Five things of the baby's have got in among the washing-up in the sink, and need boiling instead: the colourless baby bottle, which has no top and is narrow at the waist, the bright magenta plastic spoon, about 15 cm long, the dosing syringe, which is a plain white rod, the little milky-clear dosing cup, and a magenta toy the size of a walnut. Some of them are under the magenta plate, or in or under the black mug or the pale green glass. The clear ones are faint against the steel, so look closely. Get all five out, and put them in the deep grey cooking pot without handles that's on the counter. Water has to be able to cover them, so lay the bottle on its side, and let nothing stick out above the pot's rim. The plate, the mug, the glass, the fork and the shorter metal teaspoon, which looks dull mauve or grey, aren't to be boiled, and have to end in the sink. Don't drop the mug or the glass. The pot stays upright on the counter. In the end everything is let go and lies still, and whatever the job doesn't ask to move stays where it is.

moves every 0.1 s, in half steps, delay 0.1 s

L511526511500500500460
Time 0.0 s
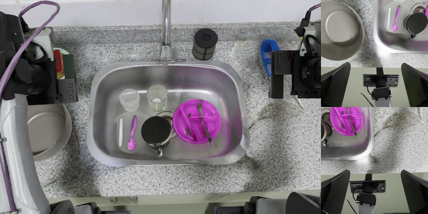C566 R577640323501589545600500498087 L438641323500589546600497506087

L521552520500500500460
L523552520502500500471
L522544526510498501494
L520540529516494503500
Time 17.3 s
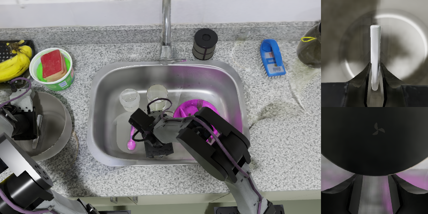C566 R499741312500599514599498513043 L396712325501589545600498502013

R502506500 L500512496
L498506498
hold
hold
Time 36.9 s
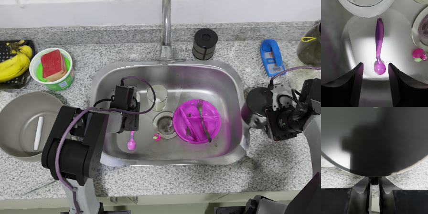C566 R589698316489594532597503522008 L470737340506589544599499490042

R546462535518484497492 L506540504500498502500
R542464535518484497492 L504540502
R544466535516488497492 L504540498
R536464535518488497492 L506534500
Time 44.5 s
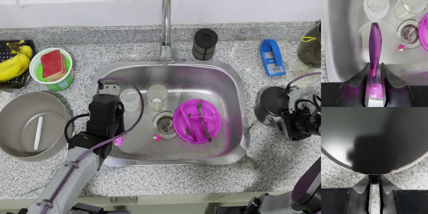C566 R602708322486589543595500530008 L461695329504572570600494500016

L404404447481496511490
L409428451475502510490
L419450452471506508490
L431466455470510506490
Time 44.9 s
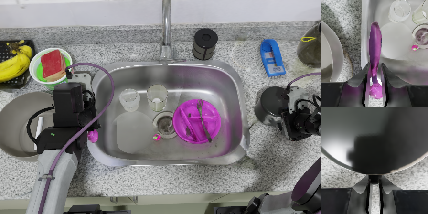C566 R602708322487589543595500530008 L444679328495574567600501507016

L457486461474510502490
L456490469476510498490
L448488474478510496490
L429478483478506496490
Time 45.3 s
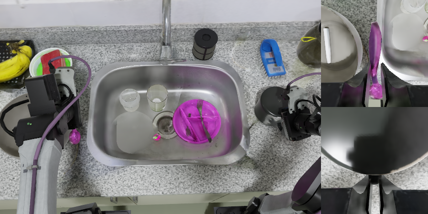C566 R602708322487589543595500530008 L434677326495581558600503506016

L451482484482506497490
L457494485484508495490
L453506485482510493490
L437510489482506493490
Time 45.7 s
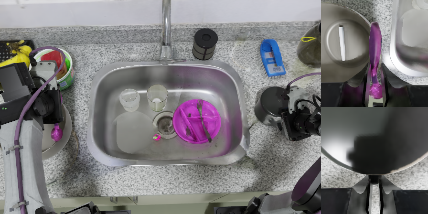C566 R602708322487589543595500530008 L420676327495586551600502505016

L451508490486506493490
L467506490490508493490
L475504490494506494490
L474502492496504494490
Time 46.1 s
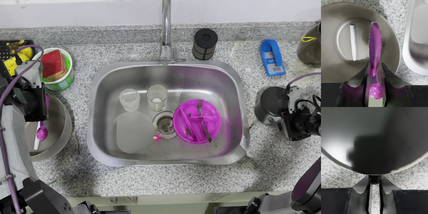C566 R602708322487589543595500530008 L413678328497588547600502504016

L477502490496504494490
L483500491496504494490
L489498491496504494490
L493498491496502494490
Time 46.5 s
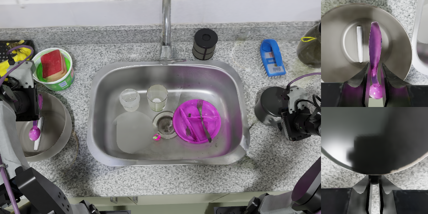C566 R602708322486589543595500530008 L408680329497588547600501503016

L495498490496502494490
L495498490496500494490
L495498490496500494490
L499496488496500494490
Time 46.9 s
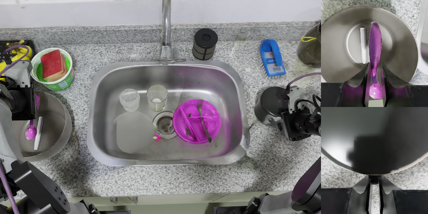C566 R602708322486589543595500530008 L405680329497589546600501503016

L503496486496500494490
L507494486498500494490
L509494487498500494490
L509494487496500494490
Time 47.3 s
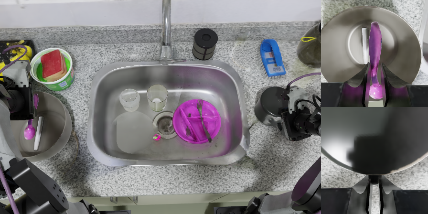C566 R602708322486589543595500530008 L404681329498589546600501502016

L509494487496500494490
L509494487498500494490
L507496490
L507498492
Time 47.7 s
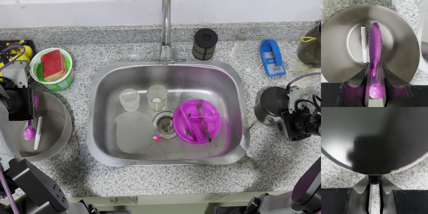C566 R602708322486589543595500530008 L405680328499589545600499503016

L504496496
L502496498
L500496500
L500496502
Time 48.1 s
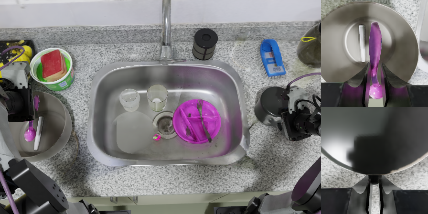C566 R602708322486589543595500530008 L405680328500589545600498502016

L500496500
L500496500
L500496500
hold
L500496500
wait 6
L500530500
L500560500
L500576498
L496586506
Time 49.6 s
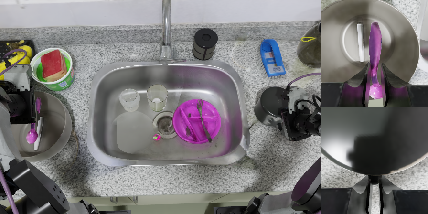C566 R602708321486589543595500530008 L407687325502590542600496503016

L487586517506500504490
L485588519506500506490
L484572521506500506490
L485570519504500504490
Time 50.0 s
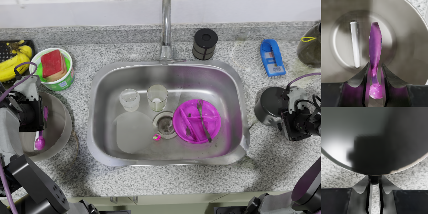C566 R602708321486589543595500530008 L407696325502590544600497503016

L485566519
L489566513
L491564509
L491556507
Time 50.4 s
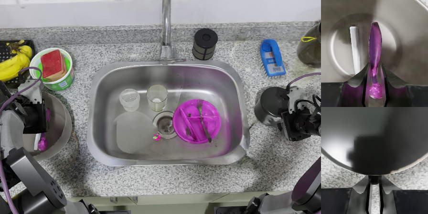C566 R602708321486589543595500530008 L406702326501589545600498502016

L491552507
L493550508
L496550506
L496550504
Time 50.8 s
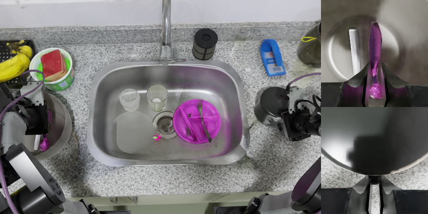C566 R602708321486589543595500530008 L406705327500589546600499502016

L498548502
L498542502
L498536500
L498534500
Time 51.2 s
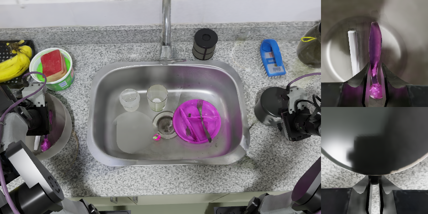C566 R602708321486589543595500530008 L406707327500589546600499502016

L498534500
L500534498
L500534498
L500528496
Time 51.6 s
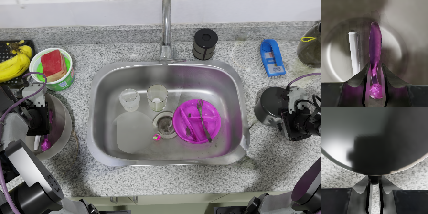C566 R602708321486589543595500530008 L406710327500589545600498502016

L498514500
L496504504
hold
hold
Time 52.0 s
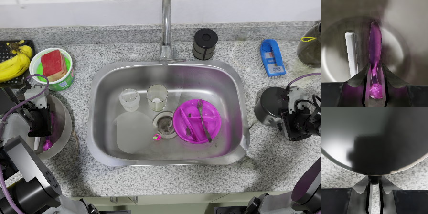C566 R602708321486589543595500530008 L405711328500589545600498502016

hold
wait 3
L500498498500500500526
L500498498500500500526
L500458498500500500522
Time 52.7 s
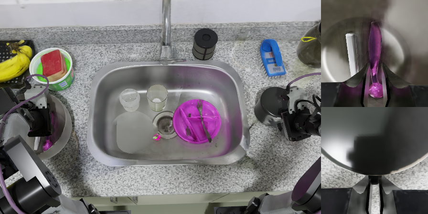C566 R602708321486589543595500530008 L405711328500589545600498502040

L502418498
L508374499
L516340499500500502500
L547336493
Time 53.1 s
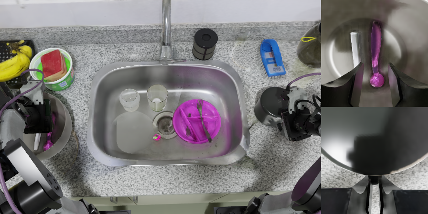C566 R602708321486589543595500530008 L404699329499589546600500502041

L575352483490498495500
L602396473487498491500
L607428468485494491500
L603448465485492491500
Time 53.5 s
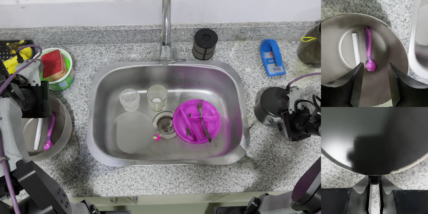C566 R602708321486589543595500530008 L417681331501590544600500498041

L570456471488490495500
L566464479494490498500
L571472483496490500500
L591476486496492500500
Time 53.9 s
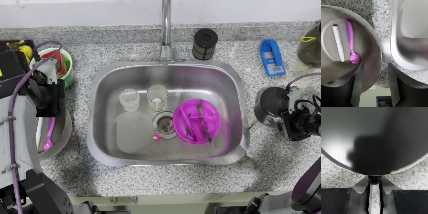C566 R602708321486589543595500530008 L426679330501591540600499499041

L571482483496492498500
L564500478494488498500
L566512477494488500500
L580518478494488502500
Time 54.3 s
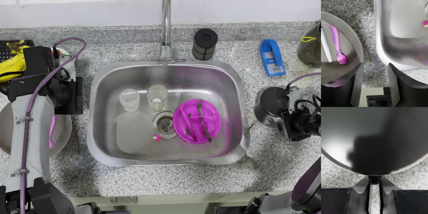C566 R602708321486589543595500530008 L438680329502593537600498499041

L563504488500490502500
L552506498506488502500
L554514506508488503500
L566526507508490503500
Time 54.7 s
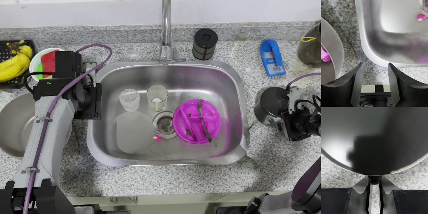C566 R602708321486589543595500530008 L449685327501594533600499499041

L551514510508490501500
L547520513510488501500
L549530516508488501500
L561548512506490502500
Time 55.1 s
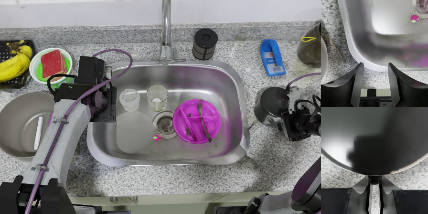C566 R602708321486589543595500530008 L458690327500594534600500499041

L549536514506492500500
L543540515508490501500
L545542519510488501500
L557556520510490501500
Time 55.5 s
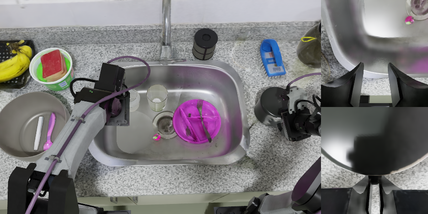C566 R602708321486589543595500530008 L466698328499594534600501499041

L545542517508492499500
L541544519510490499500
L542546523512490499500
L553560522510492499500
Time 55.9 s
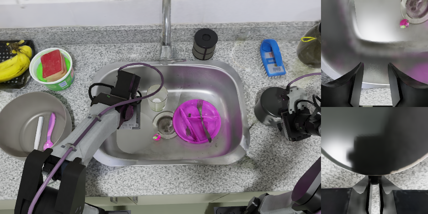C566 R602708321486589543595500530008 L475708328499594535600502499041

L541546517508494499500
L539546521510492499500
L540548523512492497500
L551564520510492499500
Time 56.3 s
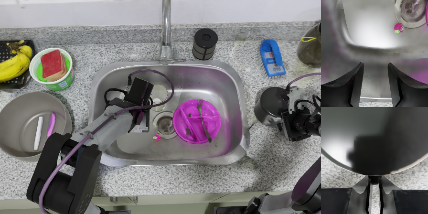C566 R602708321486589543595500530008 L480716330499593536600501499041

L537550515508492499500
L537548519510492499500
L539552521512492497500
L543564519510494497500
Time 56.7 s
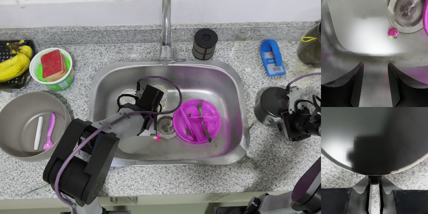C566 R602708321486589543595500530008 L486726331499593537600501500041

L535552513508494499500
L529540514508494499500
L527530518510492497500
L525532516510494499500
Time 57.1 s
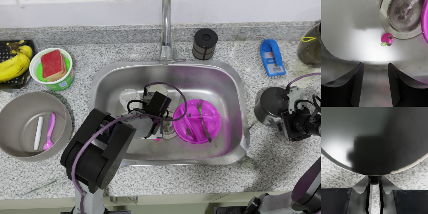C566 R602708321486589543595500530008 L490735331499593537600501500041

L523528512508494499500
L523522514508494499500
L519516513506494498500
L517512513506494498500
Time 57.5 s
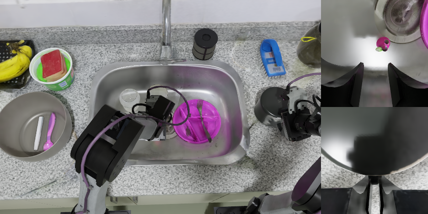C566 R602708321486589543595500530008 L492740330499593537600501500041

L517510515506494498500
L519508517508496499500
L521508518508496499500
L519502517508496499500
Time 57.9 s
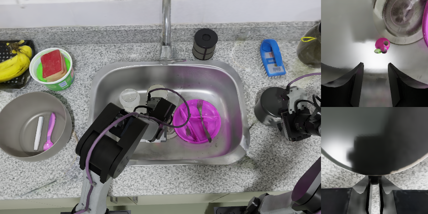C566 R602708321486589543595500530008 L493743330499593537600501500041

L517498519508496499500
L515494519508496499500
L515492519508496499500
L513492517506496498500
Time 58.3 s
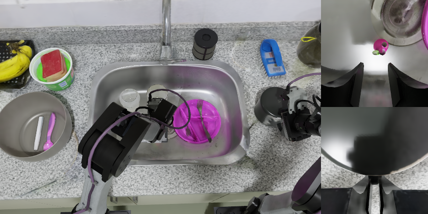C566 R602708321486589543595500530008 L494744330499593538600501500041

L513494517506496498500
L509494513504496498500
L506498506
hold
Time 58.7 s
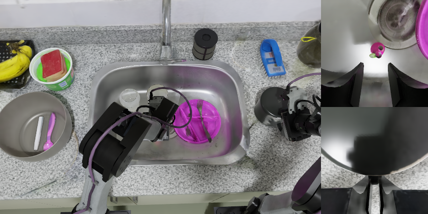C566 R602708321486589543595500530008 L495743332499592540600500502041

hold
hold
hold
L500516500500500500515
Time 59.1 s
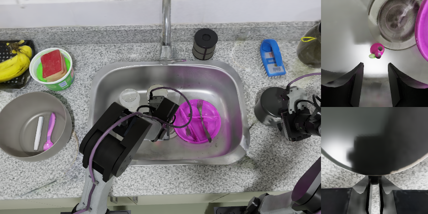C566 R602708321486589543595500530008 L495743332499592540600500503041

L502530502500500500515
L502538502500500500510
L504534504
L507522509
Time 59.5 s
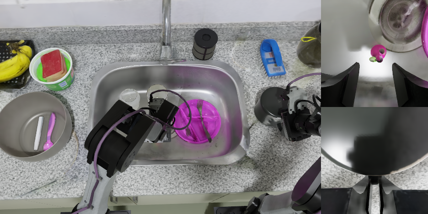C566 R602708321486589543595500530008 L495749331497592538600502503056

L509516511
L507514509
L506516506
L504516504
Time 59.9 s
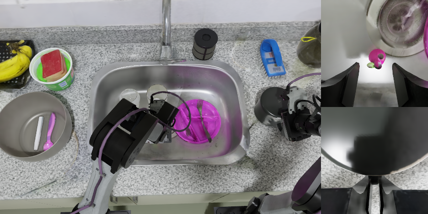C566 R602708321486589543595500530008 L495752332498592539600501503056

L504514504
L504508504
L504502504
L504500504
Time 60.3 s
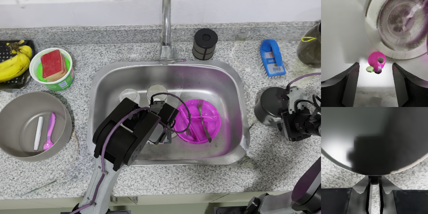C566 R602708321486589543595500530008 L496753332498592539600501503056

hold
hold
hold
hold
L500500500500500500460
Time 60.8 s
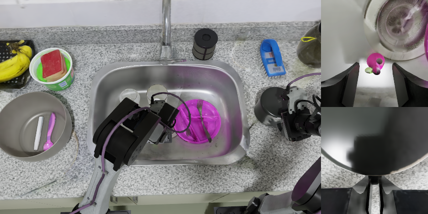C566 R602708321486589543595500530008 L496753333499592540600500503056

L500500498500500500460
L500500498500500500460
L500500498500500500473
L498500498500500502473
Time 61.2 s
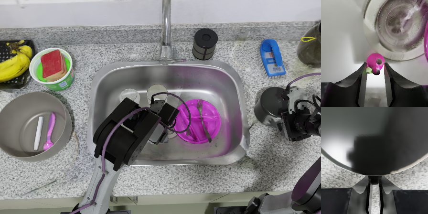C566 R602708321486589543595500530008 L496753333499592540600500503028

L498500498500500502473
L478468494498492498490
L459434489494484496490
L437396481493474491490
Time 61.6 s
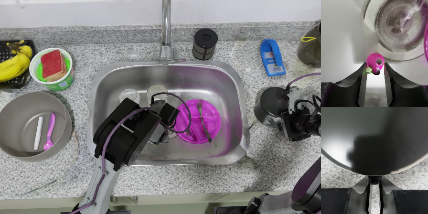C566 R602708321486589543595500530008 L495752332498591540600500504028

L425366483493468485490
L419362476491464483490
L417374460485462483490
L416386446479462484490
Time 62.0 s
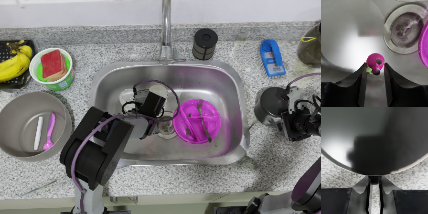C566 R602708321486589543595500530008 L483727335497590544596491525028

L412392438477460484490
L410394437475458484490
L412390440475458484490
L416386448477456484490
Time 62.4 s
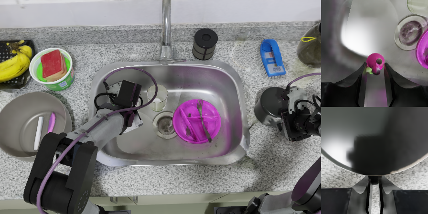C566 R602708321486589543595500530008 L470713331493592538589488545028

L417382450477456484490
L414384448475456486490
L412388442471458486490
L408394435469460488490
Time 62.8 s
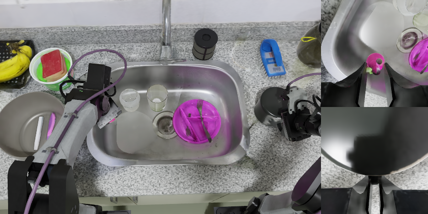C566 R602708321486589543595500530008 L454695332489594532574487566028

L409398431469460488490
L417416430469466490490
L429438431469472488490
L437458431469478488490
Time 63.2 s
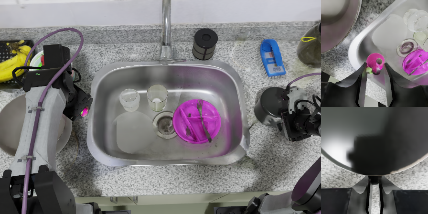C566 R602708321486589543595500530008 L437680329484596523557490581027

L464476439473488488490
L460484443477492488490
L452490446481496489490
L436492447483494489490
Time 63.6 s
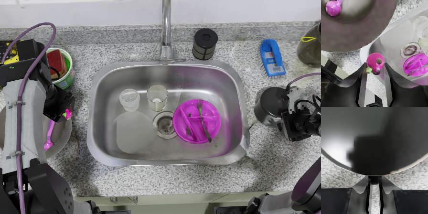C566 R602708321486589543595500530008 L427678324484598513549496587027

L453492455485496489490
L469494462489504489490
L476496466491508489490
L474500466493506489490
